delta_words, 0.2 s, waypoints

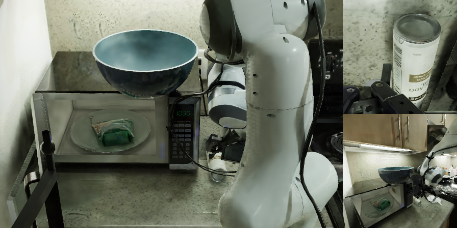R 153 846 1171, -27 86 43, -96 -27 -5, 69. Camera 928, 0 51 86, 100 0 0

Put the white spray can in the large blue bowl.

R right 2 down 2 away 1 tipaway 0 close 1
